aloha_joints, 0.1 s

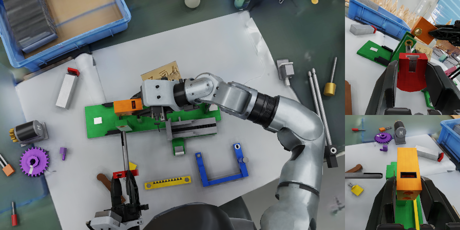R joints -75 -47 54 0 56 25 35, 314 39 143, 16 87 -46, 98 -18 0, 26. L joints 15 54 -57 -29 -24 -54 41, 178 112 107, 99 -17 -1, -14 -86 49, 32. Camera 155 4 824, 17 -5 -98, -30 -95 0
[0.269, 0.949, -0.993, -0.512, -0.414, -0.942, 0.707, 0.39, -1.301, -0.824, 0.935, 0.008, 0.981, 0.431, 0.613, 0.31]

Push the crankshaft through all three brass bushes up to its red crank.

[0.269, 0.948, -0.993, -0.512, -0.414, -0.942, 0.707, 0.00, -1.304, -0.810, 0.931, -0.002, 0.988, 0.433, 0.609, 0.00]
